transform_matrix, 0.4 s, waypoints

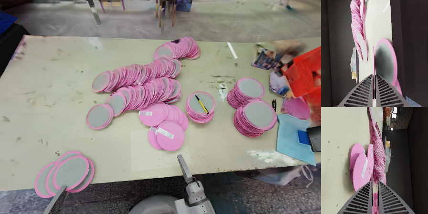R 559 -153 112, 96 17 -21, 21 3 98, 12. L 505 411 56, 94 -21 -29, -28 6 -96, 3. Base. Camera 521 -37 777, 44 -8 -89, -14 -99 2
right matrix: -0.175 0.205 0.963 0.559 0.985 0.034 0.172 -0.153 0.003 0.978 -0.208 0.112; gripper: 0.012
left matrix: -0.214 -0.283 0.935 0.505 -0.977 0.059 -0.205 0.411 0.003 -0.957 -0.289 0.056; gripper: 0.003
base: 0.000 0.000 0.000

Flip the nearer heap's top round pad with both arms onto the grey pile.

right matrix: -0.175 0.206 0.963 0.559 0.985 0.033 0.172 -0.153 0.004 0.978 -0.209 0.112
left matrix: -0.208 -0.382 0.901 0.504 -0.978 0.083 -0.190 0.412 -0.002 -0.920 -0.391 0.041; gripper: 0.018
